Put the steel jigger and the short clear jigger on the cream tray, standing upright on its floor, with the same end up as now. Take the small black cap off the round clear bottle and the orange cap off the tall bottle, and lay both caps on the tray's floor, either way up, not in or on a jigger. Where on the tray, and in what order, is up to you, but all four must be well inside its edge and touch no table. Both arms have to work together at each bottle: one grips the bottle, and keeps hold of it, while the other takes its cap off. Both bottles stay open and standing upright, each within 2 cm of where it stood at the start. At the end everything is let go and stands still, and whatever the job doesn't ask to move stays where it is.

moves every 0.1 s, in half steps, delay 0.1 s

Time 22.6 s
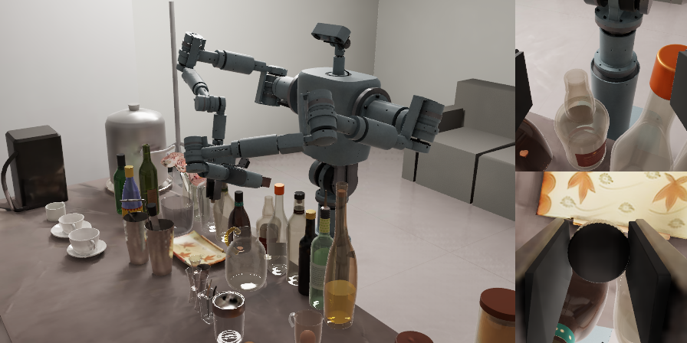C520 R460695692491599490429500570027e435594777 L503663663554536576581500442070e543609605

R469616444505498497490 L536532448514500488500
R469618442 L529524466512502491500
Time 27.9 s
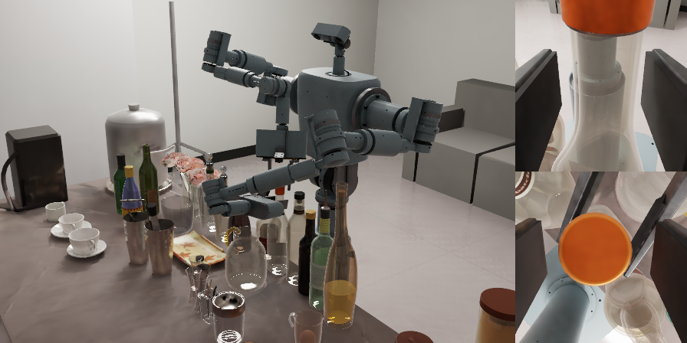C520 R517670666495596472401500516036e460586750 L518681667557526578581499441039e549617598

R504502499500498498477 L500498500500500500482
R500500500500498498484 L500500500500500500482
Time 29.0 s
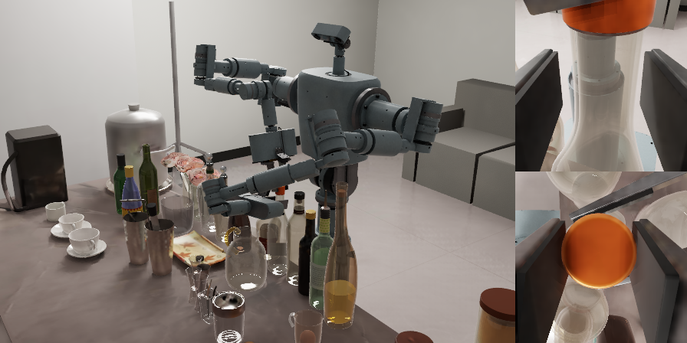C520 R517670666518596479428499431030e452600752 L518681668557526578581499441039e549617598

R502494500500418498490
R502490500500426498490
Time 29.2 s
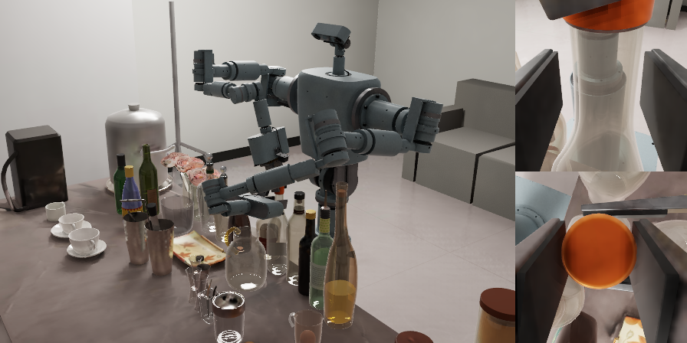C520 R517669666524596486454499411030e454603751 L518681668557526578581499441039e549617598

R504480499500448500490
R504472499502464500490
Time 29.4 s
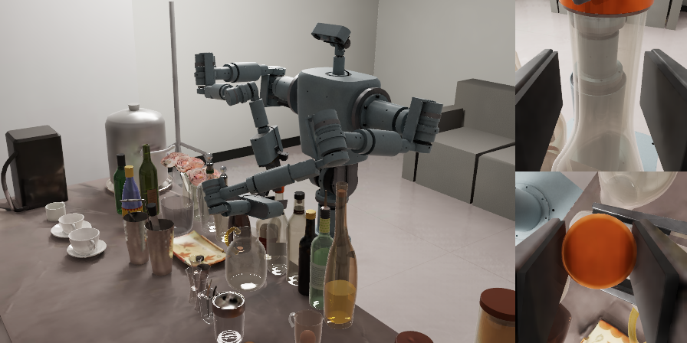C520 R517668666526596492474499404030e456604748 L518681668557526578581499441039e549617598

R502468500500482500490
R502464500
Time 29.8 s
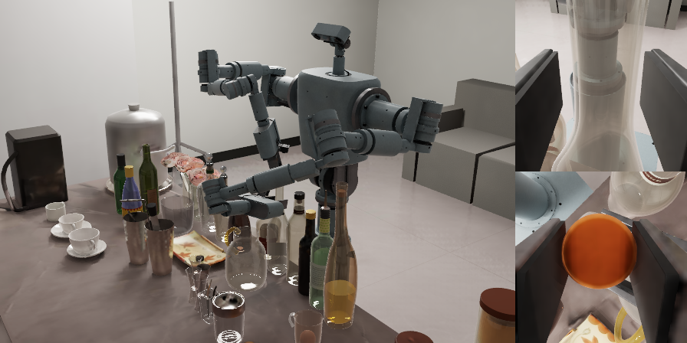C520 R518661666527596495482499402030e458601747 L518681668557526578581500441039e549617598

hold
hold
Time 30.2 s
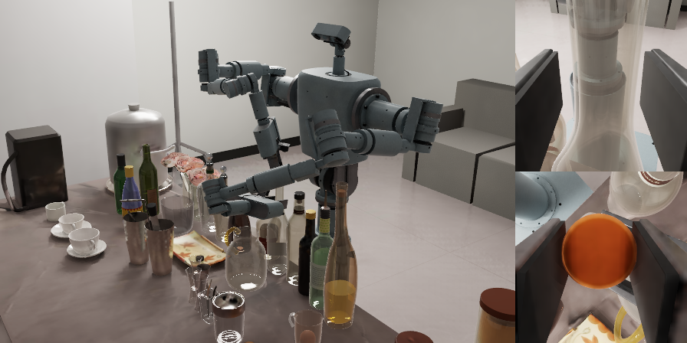C520 R519660667528596494482499402030e457601748 L518681668557526578581500441048e549617598

R468484527497520488490 L490494484500500500513
R453496535496526484490 L478490469
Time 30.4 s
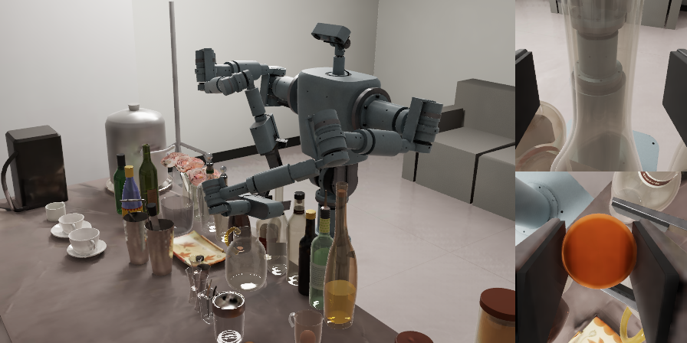C520 R517658668531595492476500403030e453602751 L518680667557526578581500441062e548617598

R426520541497524488490 L441494455491486504500
R401540548499522494490 L408494445484474510500
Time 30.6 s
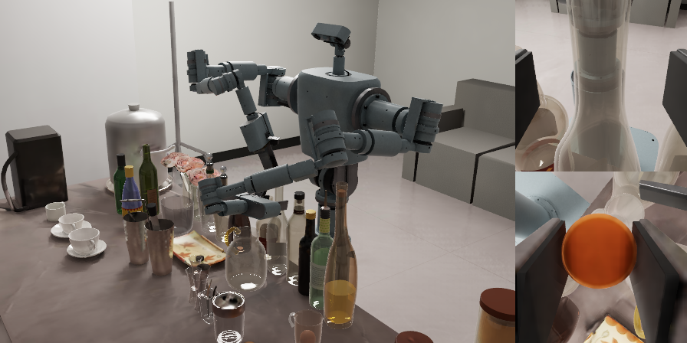C520 R509659674536592487466500406030e443605761 L512679661554529579583500444062e548618599

R391552550500520500490 L382502449471456516500
R388558547500520502490 L370514461461442516500
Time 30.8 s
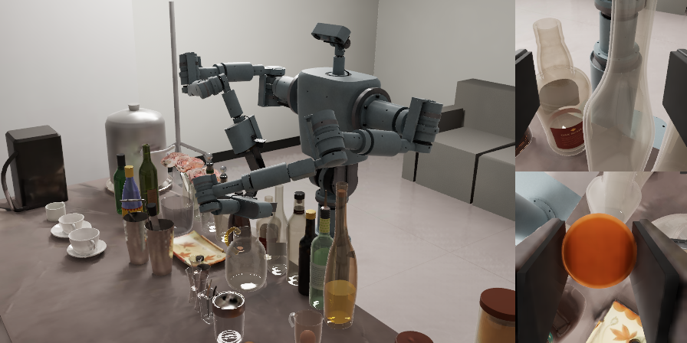C520 R497665679535592484459500409030e436608770 L499680657538540583591500458062e549614598

R388562545502520501490 L388512464462446512500
R388562545502520501490 L406512472465452509500
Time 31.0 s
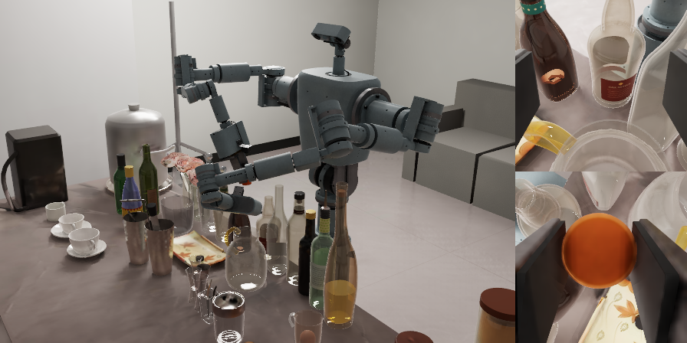C520 R485671683533593482452500412030e431611779 L486682652518553583598500479062e552606596

R390564544500518502490 L427516479470460505500
R391566544502516501490 L442516484476468502500e512458499
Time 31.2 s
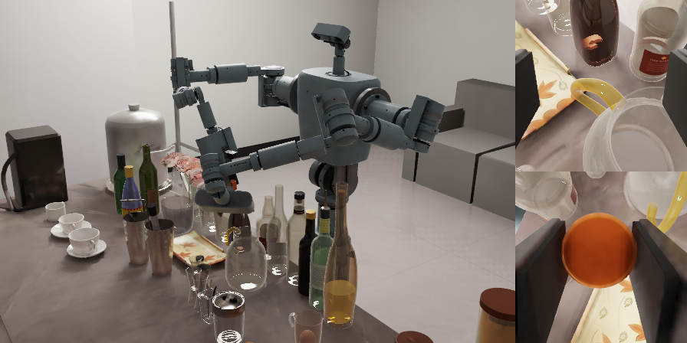C520 R477676686532593480448500415030e428614785 L479683651507561579600500491062e553601595

R393572543503518503490 L431544480468456496500e501452514
R397576541503518503490 L413570475459444494500
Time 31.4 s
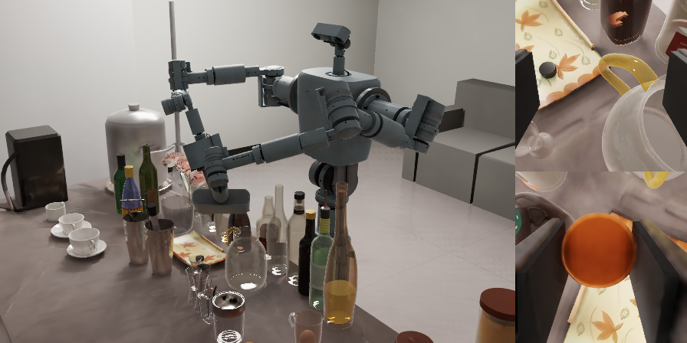C520 R465683691529593479443500418030e425617792 L472687649496569572600500506062e554596596

R405586539505516503490 L423584474458446490500
R410594535505516503490 L432590476462448487500
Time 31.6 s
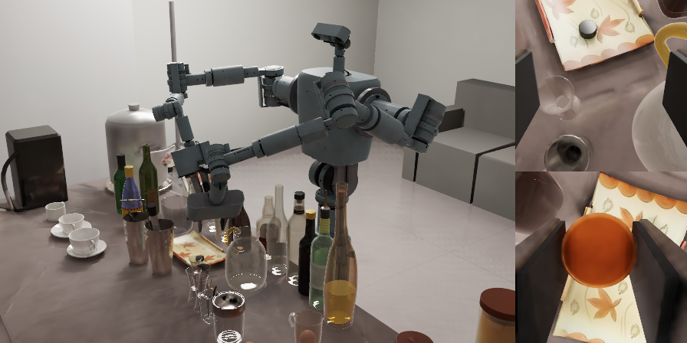C520 R452694696526594478437500423030e423622799 L460697645481582555594500533062e550589603

R423606530505514505490 L452570483474464488500
R434614523505512505490 L473548490483480492500
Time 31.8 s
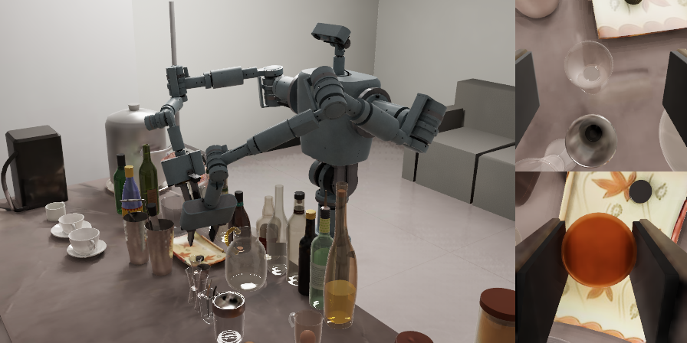C520 R445702698524595478433500425030e423625802 L456703643478587545590500544062e546587609

R449618519505510503490 L486524495493490496500
R459620517505508503490 L499508502e499508496
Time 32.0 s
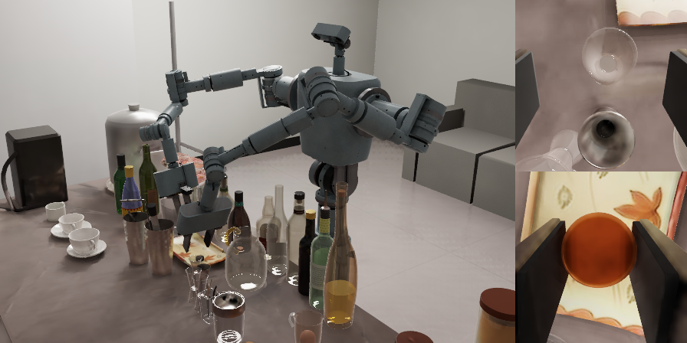C520 R438714700521595479430500428030e423630804 L453707642477589539587500550062e543587614

R480594511 Le507506486
R495568505
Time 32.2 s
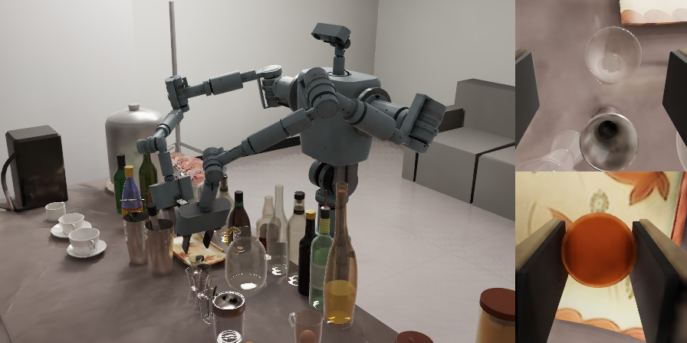C520 R433729703519596481428500431030e424636804 L452708642477590538586501550062e543588614

R499548502
R500532500
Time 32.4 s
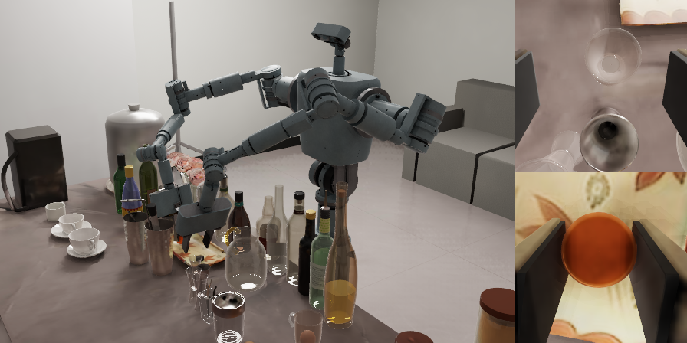C520 R433733702520596480428500430030e425639803 L452708642477589538586500550062e543588613

R502514500500502500517
R502504500500502500517
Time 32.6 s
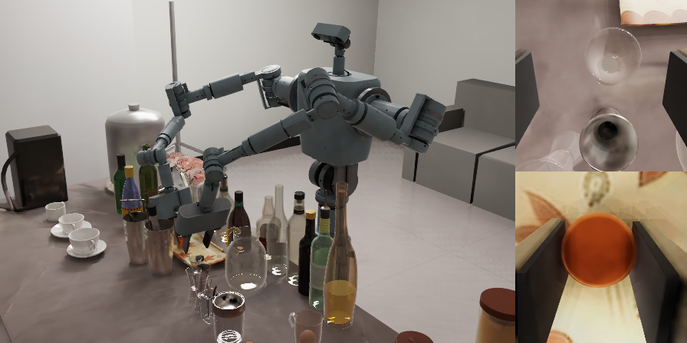C520 R433735702520596480428500431039e425640803 L452708642477589538586500550062e543588613

R500502500500500500508
hold
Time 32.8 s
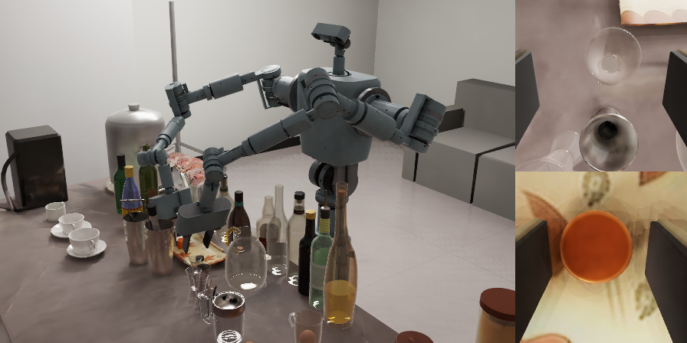C520 R433735702519596480428500431047e425640803 L452708642477589538586500550062e543588613

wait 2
R498478500 L501512504500504500500
R497458503 L502524508500508500500
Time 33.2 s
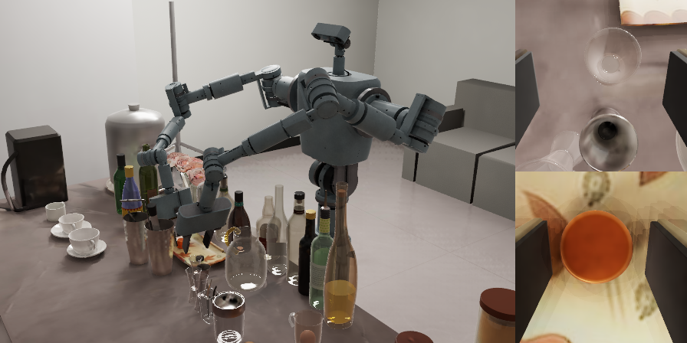C520 R433734703520596481428501430047e425639803 L453709642478590539587500550062e543589613

R496418509496504499500 L502546516500516500500
R496388516493508496500 L500562525500520500500
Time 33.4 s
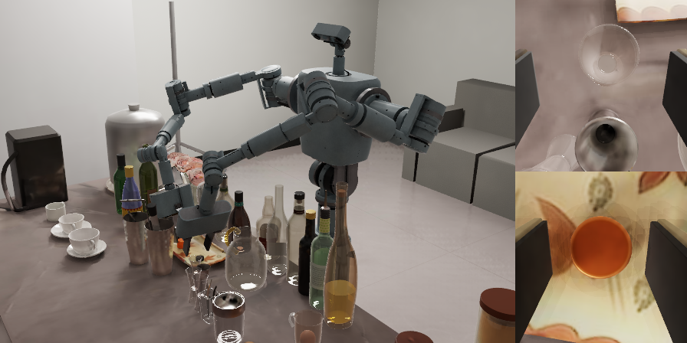C520 R434726703520596479427500431047e424635806 L453713643480590540589500545062e541594613

R492368525487512491500 L498562525500514500500
R493366531484516487500 L497550521500508500500e491552496
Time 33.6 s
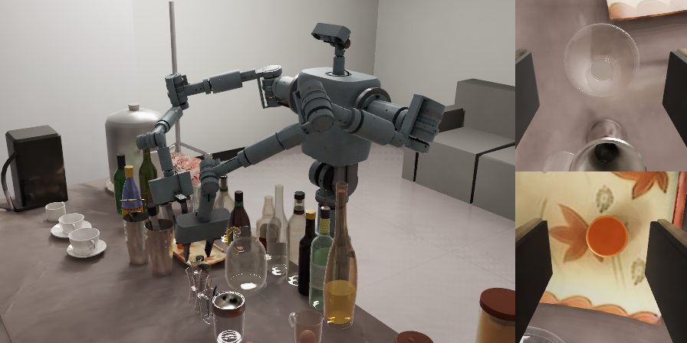C520 R434716705521595476425500433047e422631810 L453718645482590541591500541062e540598614

R491382531484520487500 L496536517e496540493
R491394529483522488500 L495528514
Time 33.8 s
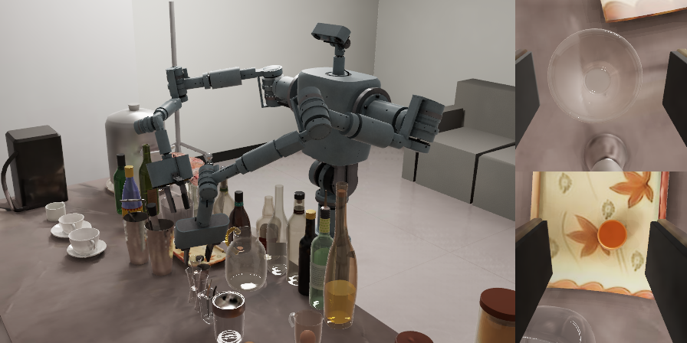C520 R433699709525591467420500440047e421626822 L452724648483590541593500537062e539604614

R490418525481522488500 L498514507500500500466
R489440523483520490500 L500504502500500500466
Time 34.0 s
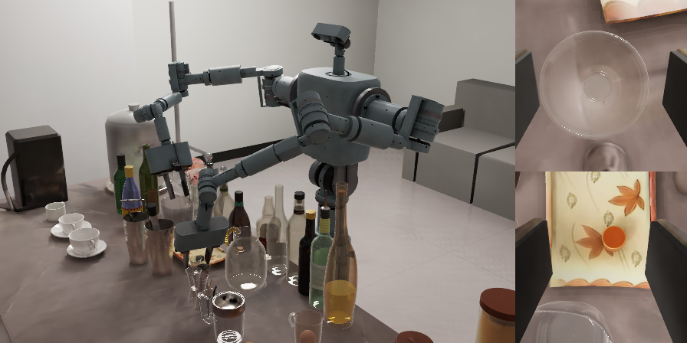C520 R432689711526587458415499447047e421623830 L452725649483590541593500537046e538606614

R493450520481518488500 L500500500500500500482
R496452517479518489500 L500500500500500500487
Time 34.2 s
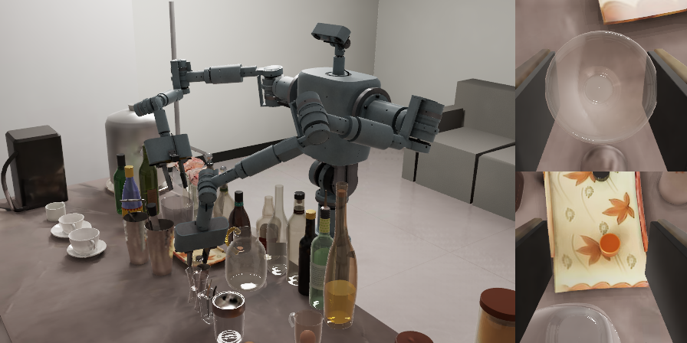C520 R432684713526583450412499453047e422623838 L452725649483590541593500537041e538606614

R497476513488510493500 L500490502500500500487
R497494505 L501478504500500500487e507488488
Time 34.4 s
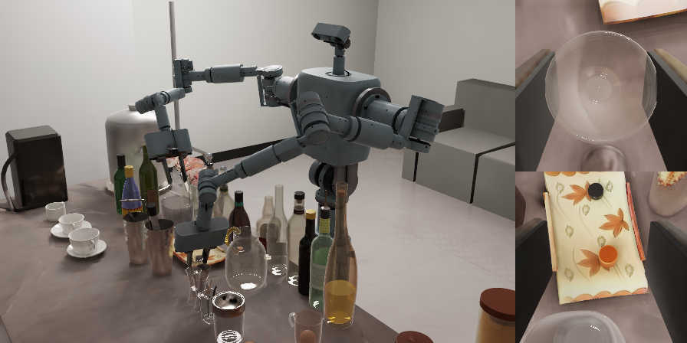C520 R431681715526579445410500457047e423624843 L452725649483590541593500538041e538606614

L500460506e511478487
L498448509
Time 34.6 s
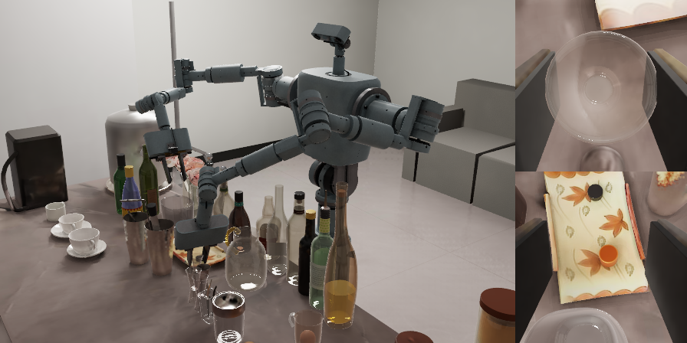C520 R431681715526579445410500457047e424624844 L452723650483590541593500538041e539604613

L498456507
L497470505
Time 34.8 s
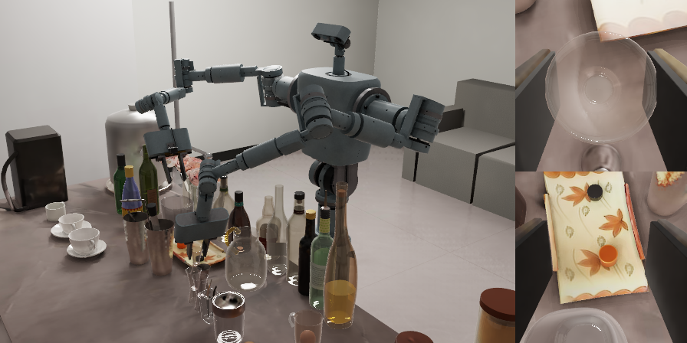C520 R431681715526579445410500457047e424624844 L452717651483590541593500537041e540601613

L499484502
L498494500
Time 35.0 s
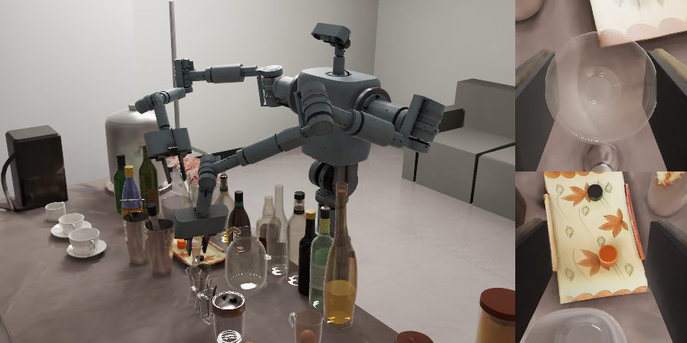C520 R431681715526579445410500457047e424624844 L452715651483590541593500537041e540599613

hold
hold
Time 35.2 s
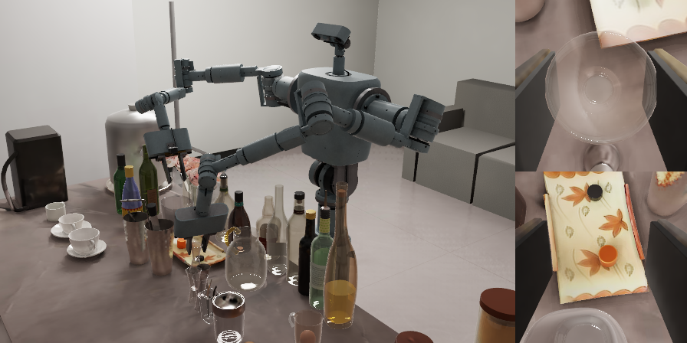C520 R431681715526579445410500457047e424624844 L452715651483590541593500537041e540598613

hold
L498492517496500499490
L496484534493502498490
L493474570488506495490
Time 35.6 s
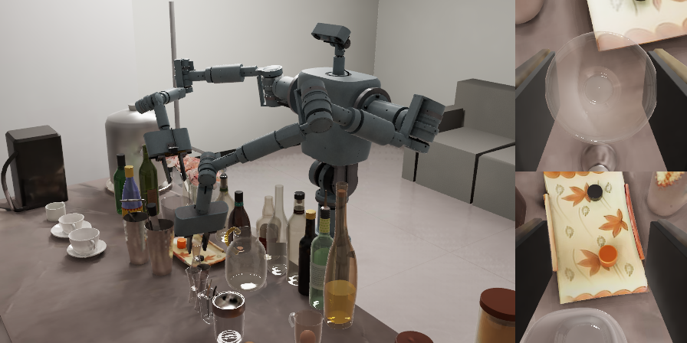C520 R431681715526579445410500457047e424624844 L451713654484591539593500537041e538596617

L488466598484508494490
L486474600489508499490e476488560
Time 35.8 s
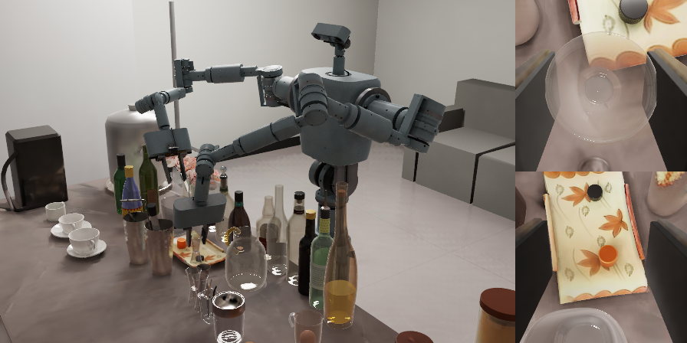C520 R431681715526579445410500457047e424624844 L450710664488593534594500535041e536593624

L486488590498506500490e483510531
L488502575505504503490
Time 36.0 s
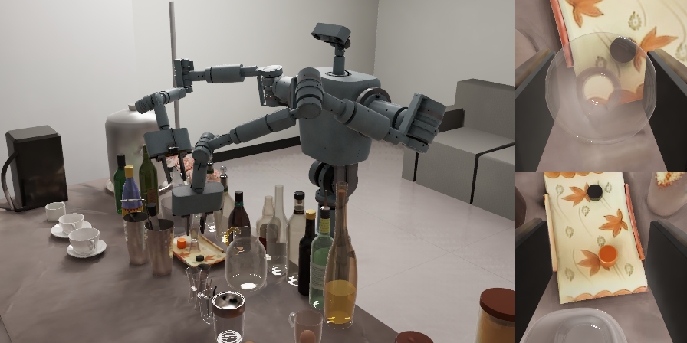C520 R431681715526579445410500457047e424624844 L449708673488594533594500533041e534593629

L491510562509502504490
L492510568511502501490e491536498
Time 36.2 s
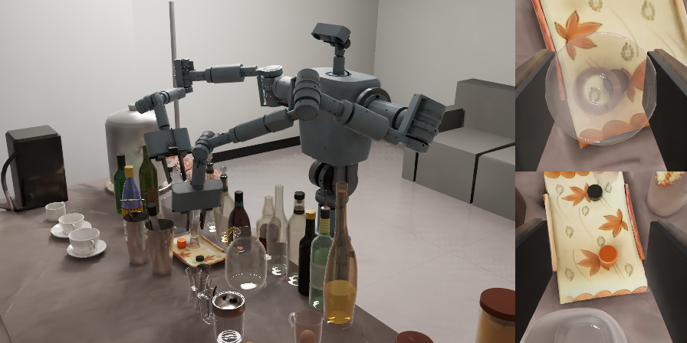C520 R431681715526579445410500457047e424624844 L448709680487592536595501532041e532595631

L491510579509502502490e490542502
L493514572507502502490
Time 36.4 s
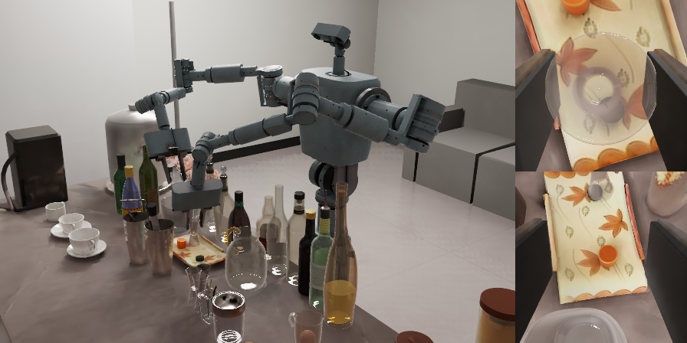C520 R431681715526579445410500457047e424624844 L446710688486591539595500532041e531599631

L499518560506502500490
L500542539
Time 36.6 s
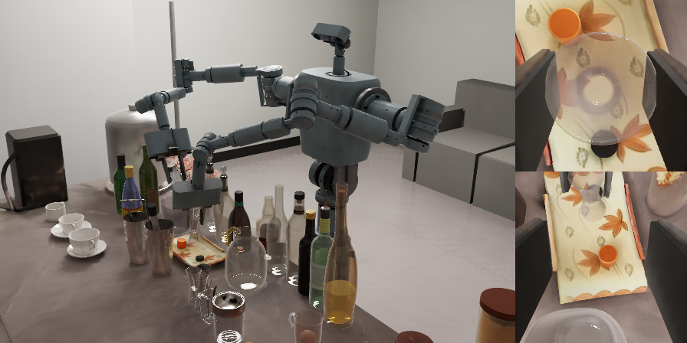C520 R431681715526579445410500457047e424624844 L446711695486590541595500531041e530602633

L500564525
L501554512e497554495
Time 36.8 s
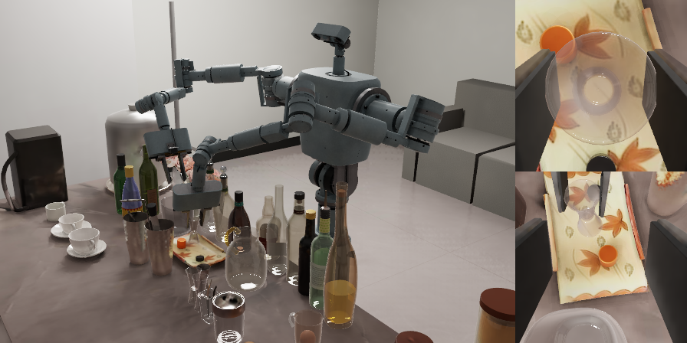C520 R431681715526579445410500457047e424624844 L446718698486590542595500531041e529607634

L501534506e500544485
L500516502502500501521
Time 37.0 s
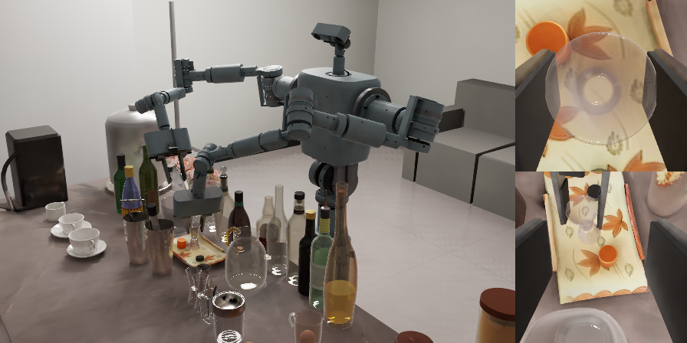C520 R431681715526579445410500457047e424624844 L446721699486590542595500531041e529611634

L502506500500500502521
L501502498500500500510
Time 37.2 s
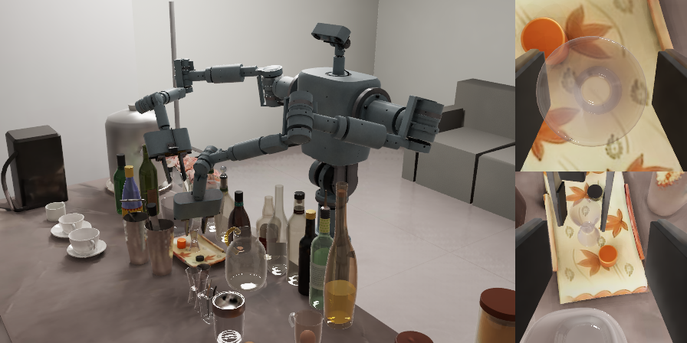C520 R431681715526579445410500457047e424624844 L446722699486590542595501531061e529612633

hold
hold
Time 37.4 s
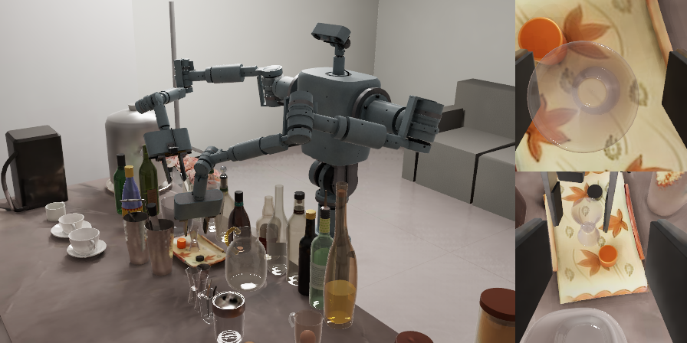C520 R431681715526579445410500457047e424624844 L446722698486590542595501531061e529612633

hold
hold
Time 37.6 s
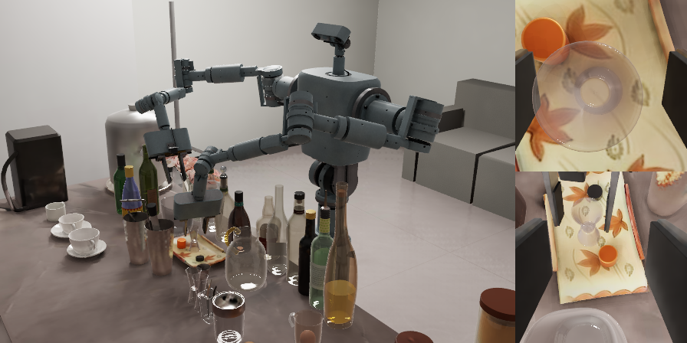C520 R431681715526579445410500457047e424624844 L446722698486589542595501531061e529612633

L500482498
L499466496
L500446485
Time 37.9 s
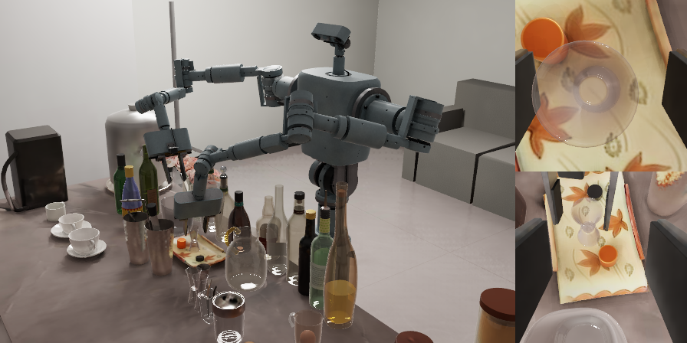C520 R431681715526579445410500457047e424624844 L446719698486590542595501531061e529610632

L502432475498502500500
L506446443496510499500
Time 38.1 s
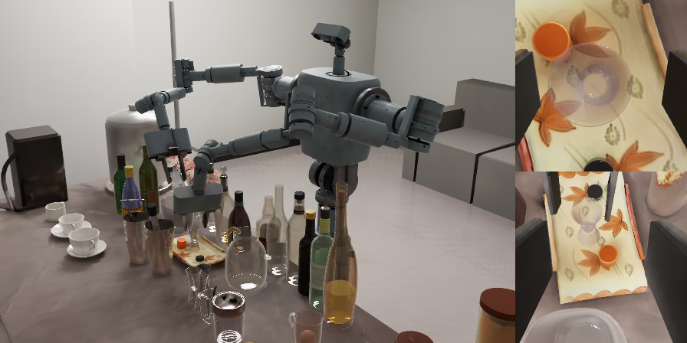C520 R431681715526579445410500457047e424624844 L446714696486590542595500531061e530607631

L514468416494516500500
L519480396492522500500
